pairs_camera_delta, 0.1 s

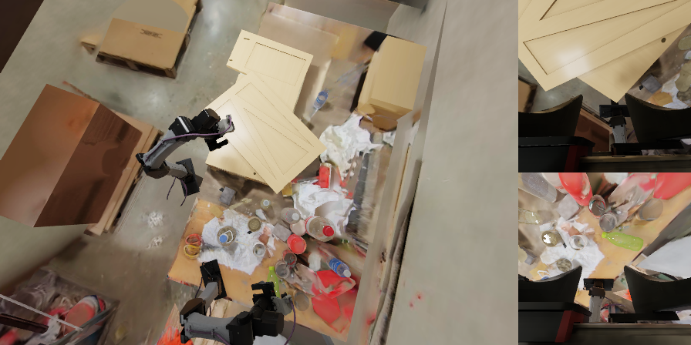R 29 520 868, 44 -1 90, 31 94 -14, 87. L -204 -168 990, 44 -4 90, 32 94 -12, 87. Camera 1239, 0 -16 -99

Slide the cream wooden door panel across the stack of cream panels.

L: position x=-15 y=-21 z=+9 rotation rx=+3.6 ry=+2.2 rz=+3.9
